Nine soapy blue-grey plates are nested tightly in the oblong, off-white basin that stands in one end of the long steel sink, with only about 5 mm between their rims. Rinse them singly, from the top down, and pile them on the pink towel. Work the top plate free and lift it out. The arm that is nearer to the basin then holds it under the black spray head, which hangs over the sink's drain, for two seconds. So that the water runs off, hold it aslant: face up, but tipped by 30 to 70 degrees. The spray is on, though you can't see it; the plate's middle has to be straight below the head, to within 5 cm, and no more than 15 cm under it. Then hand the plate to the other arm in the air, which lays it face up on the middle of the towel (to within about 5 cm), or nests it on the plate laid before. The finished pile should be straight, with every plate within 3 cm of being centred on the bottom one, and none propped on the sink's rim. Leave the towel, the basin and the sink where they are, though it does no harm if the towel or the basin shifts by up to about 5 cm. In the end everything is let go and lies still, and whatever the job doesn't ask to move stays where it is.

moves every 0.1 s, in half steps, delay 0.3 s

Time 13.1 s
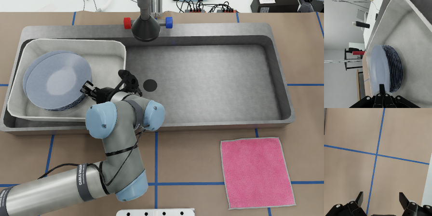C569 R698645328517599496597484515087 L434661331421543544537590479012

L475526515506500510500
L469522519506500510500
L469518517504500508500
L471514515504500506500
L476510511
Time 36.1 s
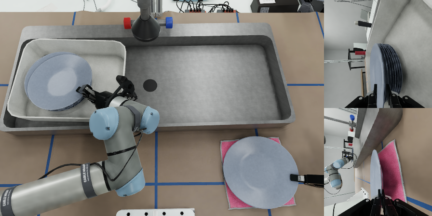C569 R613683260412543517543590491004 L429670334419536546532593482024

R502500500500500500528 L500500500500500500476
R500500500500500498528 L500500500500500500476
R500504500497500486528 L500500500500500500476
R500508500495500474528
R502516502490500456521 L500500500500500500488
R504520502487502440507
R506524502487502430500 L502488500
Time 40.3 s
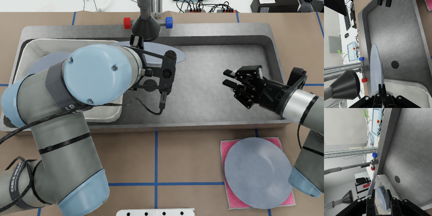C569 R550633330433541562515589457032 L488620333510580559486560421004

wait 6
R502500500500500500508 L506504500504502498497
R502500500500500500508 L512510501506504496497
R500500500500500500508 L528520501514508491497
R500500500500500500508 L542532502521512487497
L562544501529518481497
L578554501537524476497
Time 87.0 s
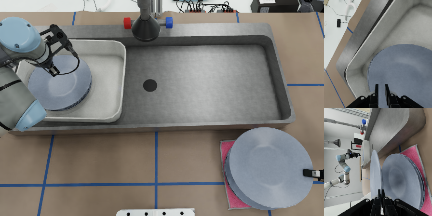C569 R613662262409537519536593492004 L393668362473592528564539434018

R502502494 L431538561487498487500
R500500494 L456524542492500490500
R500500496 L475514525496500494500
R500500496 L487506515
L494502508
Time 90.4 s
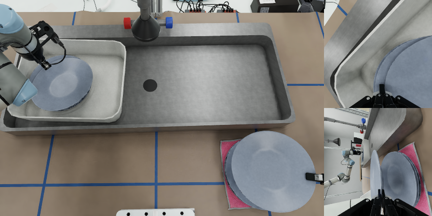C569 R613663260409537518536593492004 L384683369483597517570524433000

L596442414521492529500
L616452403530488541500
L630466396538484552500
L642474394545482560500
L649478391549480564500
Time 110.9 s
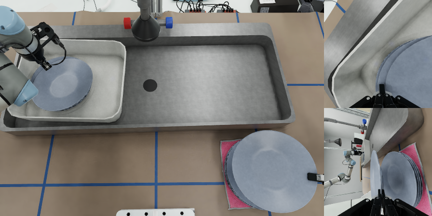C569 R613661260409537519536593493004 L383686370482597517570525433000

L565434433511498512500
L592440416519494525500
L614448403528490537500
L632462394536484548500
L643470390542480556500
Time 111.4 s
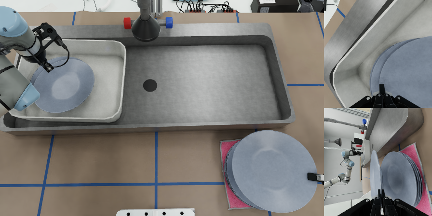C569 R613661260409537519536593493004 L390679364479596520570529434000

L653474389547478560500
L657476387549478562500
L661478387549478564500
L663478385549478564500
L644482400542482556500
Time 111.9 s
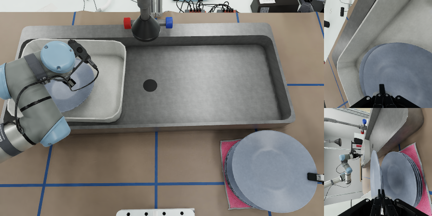C569 R613661260409537519536593493004 L410674349451581533564559450000

L624482413536486548500
L587486438526492535500
L556490460517496521500
L531494477509498512500
L515498487504498506500
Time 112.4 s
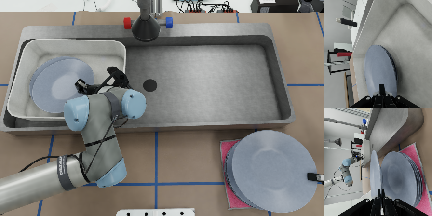C569 R613661260409537519536593493004 L431672334427554542546584472000

L508500494
L504500496
L504502496
L502502496
L502502496
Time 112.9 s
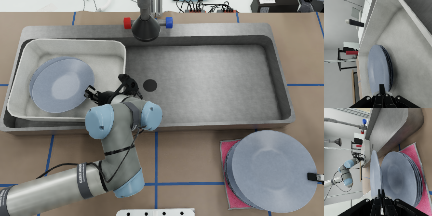C569 R613661260409537519536593493004 L434671332424549543542587476000

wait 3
R500508500 L502508498500502500524
R500516500 L502514498500502500524
R500536500 L498524500500502500524
R500556500 L494534502500500500524
R500572498 L484534507502500502512
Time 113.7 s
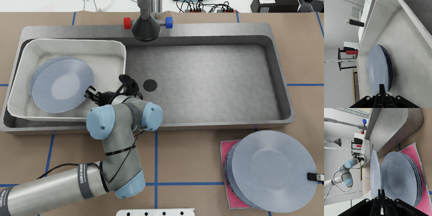C569 R613661260409537519536593493004 L435672331424549543542587476000

R500580498 L476532511
R500576498 L471528515502500504500
R500568498 L465526518502500506500
R500550498 L467520517502500506500
R500536498 L469516517
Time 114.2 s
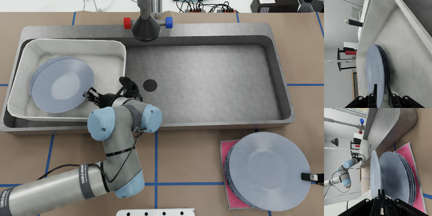C569 R613670261409537519536593493004 L433676332424548543542588476024

R500522496 L477510513
R500514496 L484506511
R500508496 L488502507
R500504498 L492500504
L494500504
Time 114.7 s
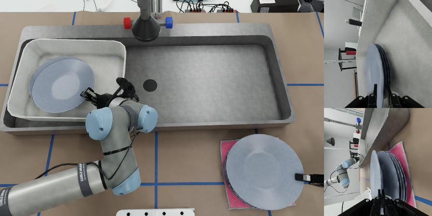C569 R613676261409537519536593493004 L430679334423546544540589477024

L494500504
L494500504
L494500504
L494500504
L494500502
L496500502
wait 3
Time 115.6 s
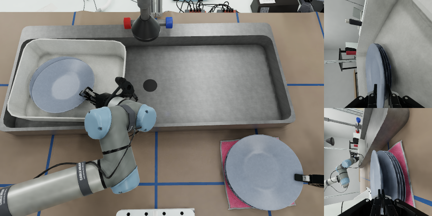C569 R613677261409537519536593493004 L429679334423546544540589477024

hold
R500500498498500498528 L500500500500500500476
R500502498498500496528 L500500500500500500476
R498504498495500484528 L500500500500500500476
R500506500495500472528
R502512502492500454521 L500500500500500500488
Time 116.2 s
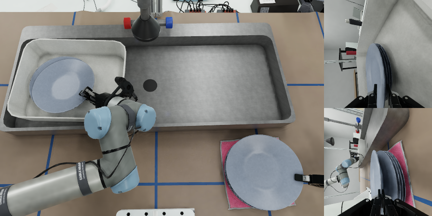C569 R613677260409537519536593492004 L429679334423546544540589477024

R504514504489500438506 L502498498
R506516504487500429500 L502488498502500504500
R508516502485500423500 L502476498504500508500
R518514501485500429500 L510444496509508512496
R526512499485502435500 L520414493511516516496
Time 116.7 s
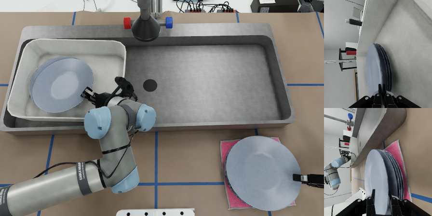C569 R612679260419556516555583489032 L429679334423546544539589477005

R542502496490502450500 L546386488506534510497
R556496492492502464500 L565364481502548506497
R568470497497502484500 L591360474496562498497
R576448501500502498500 L613358469490572492497
R563414529505506514500 L629360466485578489497
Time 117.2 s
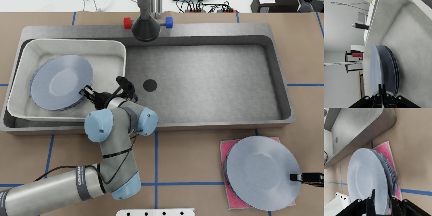C569 R615681260441580511579560484032 L431668334424539552532592478004

R546388556507508526500 L637364466481582485497
R502380592507516534500 L641372476475580485497
R461380618508522536500 L641378484469580485497
R410392634508530536500 L640388496463578488497
R374404644505534534500 L640396506460576490497
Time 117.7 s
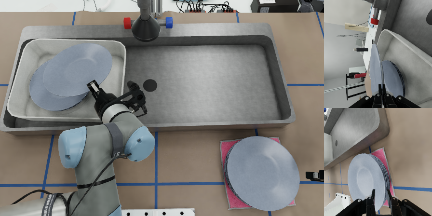C569 R624670263438578513576563482032 L449648330451547573525588459004

R346412647505538532500 L639400516458576490497
R330420649503542530500 L639404520456574490497
R322424650503542530500 L637406522458572490497
R320424650503544530500 L631412520458568492497
R318426648503544530500 L607426517466556493497
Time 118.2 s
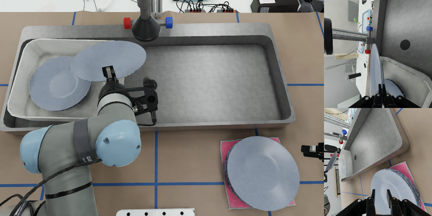C569 R607655283429565527559576473032 L470633330484566574509575435004

R316428646501544528500 L585440512474546495497
R316428644501542528500 L556458508484530497497
R314428644501542528500 L536472504490518496497
R324432638501540528500 L520484503494510498497
R332434631501540526500 L512490501
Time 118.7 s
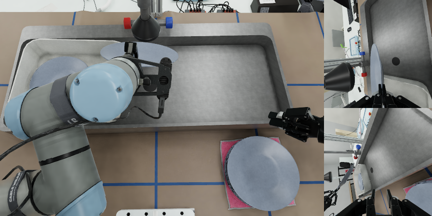C569 R580644306428553544540584463032 L486622332507579561489562422004

R362446606501532522500 L508494502
R392458585501526518500 L506494500
R430474555501518512500 L504494500
R459486532500510506500 L504494500
R479494517500506502500 L504496500
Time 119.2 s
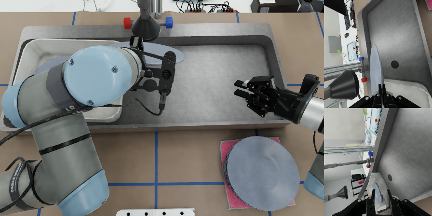C569 R555635326431543558520589458032 L488621333509580559486560421004

R490498508 L504496500
R496502504 L504496500
L502496500
L502496500
hold
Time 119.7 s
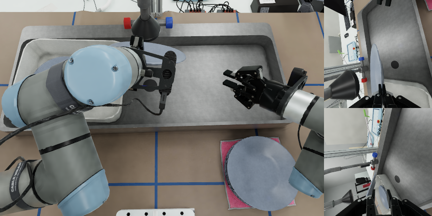C569 R550633330433541562516589458032 L488621333510580559486560421004

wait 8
R500500500500500500508 L506506500504502498497
R500500500500500500508 L512510501506504496497
R500500500500500500508 L530520501514508491497
R500500500500500500508 L544534500519512487497
L564548501529518481497
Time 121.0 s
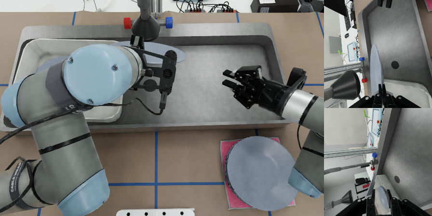C569 R550633330433542562516589457032 L489620333511580559486560421004

L578558501537522476497
L590566500543526472497
L596570498545528470497
R498500502 L590568498543526472497
R496502504 L582562496539524474497
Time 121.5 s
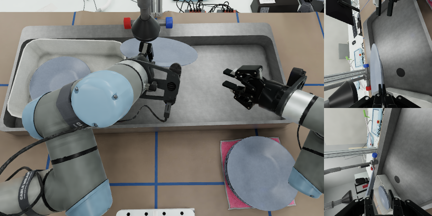C569 R550633330433542562516589457040 L498625333523569568486572432004

R485506515 L562552495531520481497
R473510527 L546542496525516485497
R460516540 L528530497516510491497
R452518550 L516520497510506494497
R458516548 L508514498504502498497
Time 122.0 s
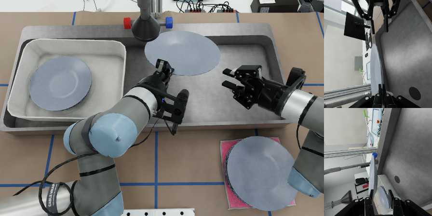C569 R548633330433542562516589457040 L511633334541550576489586450004

R466512544 L504510498
R477508531 L502506498
R487502523 L502504498
R495500514 L502504498
R498498510 L502504498
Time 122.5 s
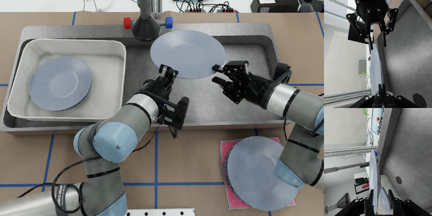C569 R542636336433542561516589457040 L512635333543546577490588453004

R502496508 L500504498
R502496506 L500504498
R504496506 L500504498
R504496506 L500504496
R504496506 L500504496
R502496506 L500504498
R502496506 L500504498
R502496506
R502496506
R502498504
R502498504
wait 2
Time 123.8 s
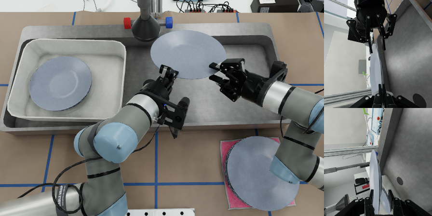C569 R541637338433542562516589457040 L513636333543546577490588453004

hold
R500500500500500500460
R500500500500500500460
R500500500500500500460
hold
R500500500500500500469
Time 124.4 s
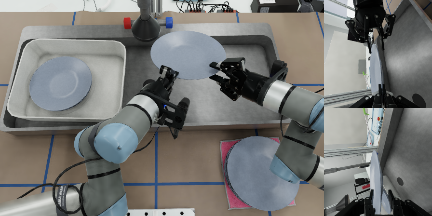C569 R541636338433542562516589457040 L513636333543546577490588453004

R500500500500500500484
hold
hold
L500498500502500500514
L500498498502500500514
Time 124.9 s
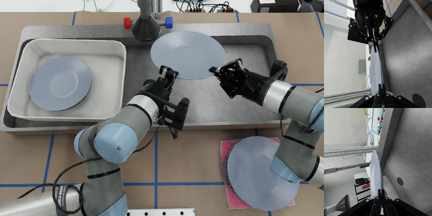C569 R541636338433542562516589457004 L513636333543546577490588453004

L493492488502500500514
L487486477500500500514
R512502489500496500496 L462484462498496502506
R521504477502494500496 L440482451496490502500
R552512446504484500496 L402496458492474506500
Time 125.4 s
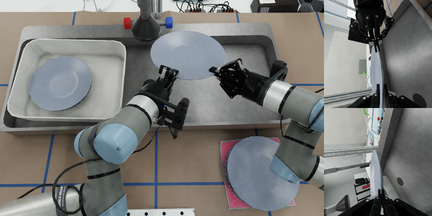C569 R541637338433542562516589457004 L512635333543545578490588454018

R577518421508476500496 L371512470488460509500
R605526387510468500496 L339534489485444513500
R624534364512462497496 L318550504483434515500
R638540348512458497496 L302560513481428517500
R647544339514456495496 L295566519481424519500
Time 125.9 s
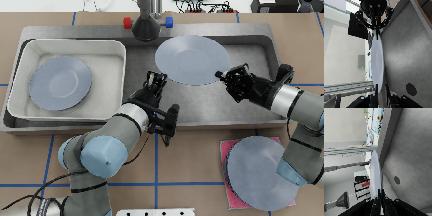C569 R549638332429541558519590460004 L499635327533550580494586450018

R651544335514454497496 L291566529479424515500
R653544333514454497496 L289564537477426513500
R655544331514452497496 L292562549472432505500
R657544331514452495496 L292560559470438497500
R657544331514454495496 L295558569466444491500
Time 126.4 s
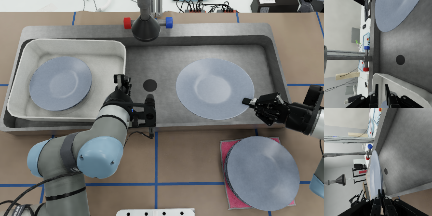C569 R570644310419538544528592472004 L470645330497560580508580441018

R655544331514454495496 L299558577463448486500
R649544335512462497496 L301558581463450484500
R641546338510466498496 L301558585463452482500
R626546350506476500496 L303556585463452480500
R610546361504484500496 L304556587463452480500
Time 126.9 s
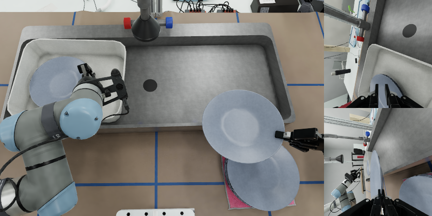C569 R593651285411538527535593486004 L440654340477573565529569433018

R585536390502490500496 L306556587463452478500
R566530413 L306556587463454478500
R544518442 L318558586465458479500
R526510465 L328562586465464479500
R513506479 L348568585469472479500
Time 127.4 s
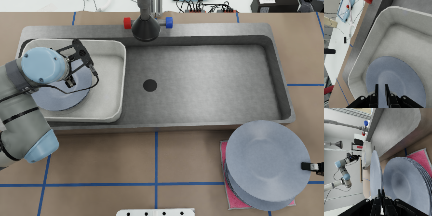C569 R610658265409537519537593492004 L411662354472586543552551432018

R505502488 L368572586473482479500
R502502492 L389572583477488481500
R502500494 L405572578481494481500
R500500496 L427560565485496485500
L444546550489498488500
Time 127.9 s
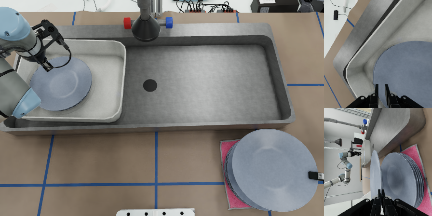C569 R613659261409537518537593493004 L387673367476594523567534434018

L463530534494500492500
L479516521496500496500
L489508513
L496502506
L498500504
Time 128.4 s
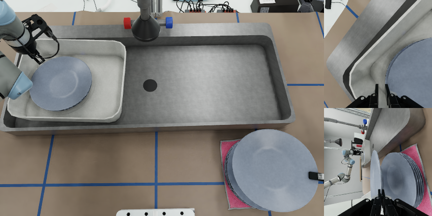C569 R613659261409537518537593493004 L377681375482597517570525433018

hold
hold
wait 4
L498506504500500500482
L496514506500500500482
L494528506500500500482
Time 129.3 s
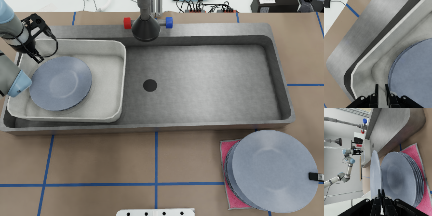C569 R613659260409537518537593493004 L377681375482597517570524433018

L494538508
L498536502500500500493
L506530496
L513522485
L521516479
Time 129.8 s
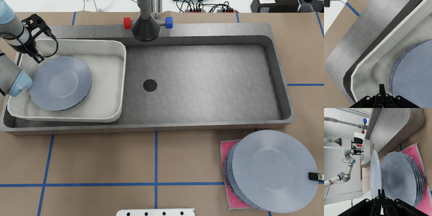C569 R613659260409537518537593493004 L376684377482597517570524433000

L527514473
L531512469
L530514465
L532514463
L530514465
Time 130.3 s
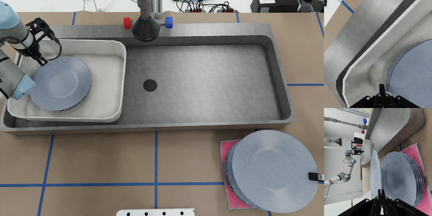C569 R613659260409537518537593493004 L378686375482597517570524433000

L527512469
L521500473
L517488477
L530466465502500504500
L544448452504500506500
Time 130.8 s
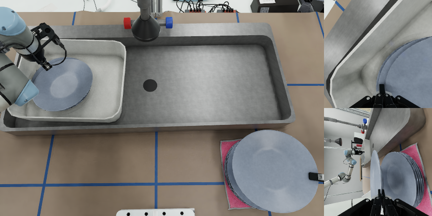C569 R613659260409537518537593493004 L383687371482597517570525433000

L571440431513498515500
L594436414519494523500
L622448397528488537500
L643460386536482548500
L657472379542478556500
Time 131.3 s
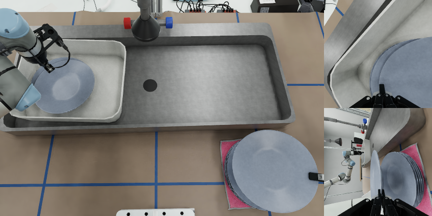C569 R613659260409537518537593493004 L390681364479596520570529434000

L671476374547476562500
L677478372549476564500
L681478372551476566500
L659478387545478558500
L638482402538482550500
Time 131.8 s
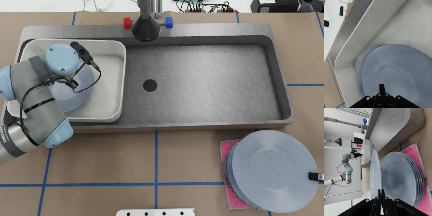C569 R613659260409537518537593493004 L412676348451581533564559451000

L597486430528488535500
L562490453517494521500
L535494472511498512500
L517498485504500506500
L510500492
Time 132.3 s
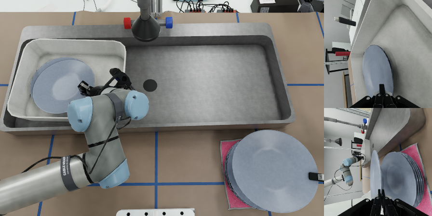C569 R613659261409537518537593493004 L432674333428557540549582471000

L506502496
L504502496
L502502498
hold
hold
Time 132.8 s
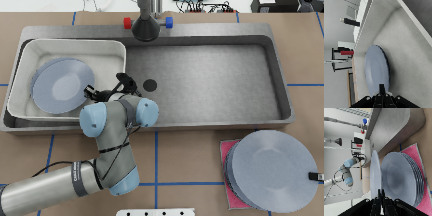C569 R613659261409537518537593493004 L434674332427554541547584473000

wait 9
R500508500 L498506498500500500524
R500516500 L498514498502500500524
R500536500 L496526498502500502524
R500554498 L492536500502500504524
R498570496 L484538505502500504512
R498578496 L478536509
